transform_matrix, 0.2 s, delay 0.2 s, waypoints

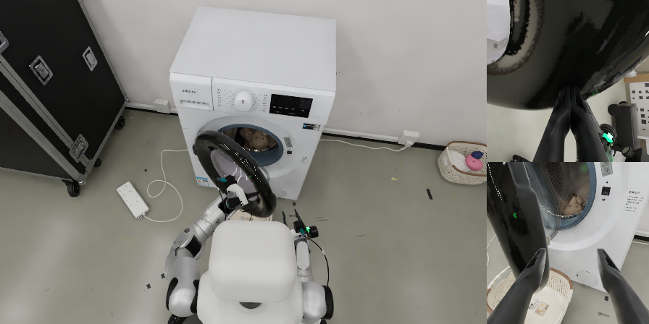R 337 -154 483, 97 24 -6, 25 -97 2, 41. L 383 -20 555, 58 -71 -40, -11 -56 82, 0. Camera -103 9 1541, 53 2 -84, 4 -100 0
right matrix: 0.049 0.246 0.968 0.337 0.032 -0.969 0.245 -0.154 0.998 0.019 -0.055 0.483; gripper: 0.041
left matrix: 0.806 -0.110 0.582 0.383 0.432 -0.561 -0.706 -0.020 0.405 0.820 -0.405 0.555; gripper: 0.000

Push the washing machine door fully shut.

left matrix: 0.803 -0.113 0.586 0.384 0.432 -0.567 -0.701 -0.023 0.411 0.816 -0.406 0.555
